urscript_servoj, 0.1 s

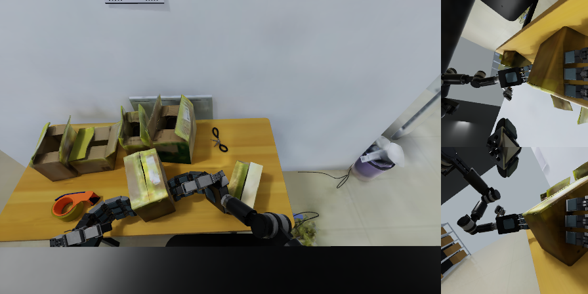R joints 94 -106 -89 -61 16 15 53, 331 145 196, -50 84 22, -18 -35 92, 114, tips -110 -42 144, -162 -173 126, -135 -193 125, -108 -212 118. L joints -70 -43 -7 98 77 -98 -46, 241 333 179, 8 -97 24, 55 -16 -82, 114, tips -110 43 144, -159 171 126, -133 192 125, -107 212 119. Torso joints 27. Base. Head 0 54. Camera 42 2 860, 58 0 -81, 0 -100 0
servoj([1.6473, -1.8577, -1.5520, -1.0684, 0.2707, 0.2674, 0.9337]) # right
rq_move(0) # right
set_thumb([-0.110, -0.042, 0.144]) # right
set_index([-0.162, -0.173, 0.126]) # right
set_middle([-0.135, -0.193, 0.125]) # right
set_ring([-0.108, -0.212, 0.118]) # right
servoj([-1.2158, -0.7476, -0.1215, 1.7167, 1.3495, -1.7105, -0.7968]) # left
rq_move(0) # left
set_thumb([-0.110, 0.043, 0.144]) # left
set_index([-0.159, 0.171, 0.126]) # left
set_middle([-0.133, 0.192, 0.125]) # left
set_ring([-0.107, 0.212, 0.119]) # left
set_torso([0.027])
set_base([0.000, 0.000, 0.0000])
set_head([-0.0004, 0.9476])

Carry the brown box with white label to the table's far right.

servoj([1.6805, -1.8056, -1.5937, -1.0730, 0.2891, 0.3061, 0.9971]) # right
servoj([-1.2114, -0.7340, -0.1212, 1.7167, 1.3497, -1.7145, -0.8150]) # left
set_thumb([-0.109, 0.043, 0.144]) # left
set_index([-0.159, 0.172, 0.127]) # left
set_base([0.000, 0.000, 0.0006])
set_head([0.0003, 0.9462])
